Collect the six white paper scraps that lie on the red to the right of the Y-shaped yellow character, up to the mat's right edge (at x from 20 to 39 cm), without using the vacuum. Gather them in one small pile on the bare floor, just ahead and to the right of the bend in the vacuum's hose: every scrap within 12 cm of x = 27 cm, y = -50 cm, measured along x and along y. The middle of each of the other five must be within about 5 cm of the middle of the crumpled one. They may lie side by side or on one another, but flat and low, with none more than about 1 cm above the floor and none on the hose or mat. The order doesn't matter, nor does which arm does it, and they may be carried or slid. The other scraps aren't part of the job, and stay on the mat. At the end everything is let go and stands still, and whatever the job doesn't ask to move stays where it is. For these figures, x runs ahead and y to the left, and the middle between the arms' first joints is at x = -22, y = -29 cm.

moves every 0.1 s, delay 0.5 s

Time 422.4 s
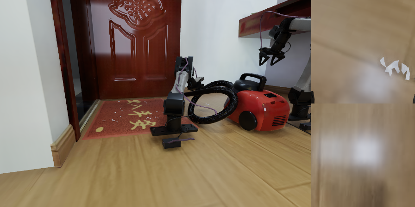C514 R684498508488588546597500524090 L588549550562567541556499417069

done
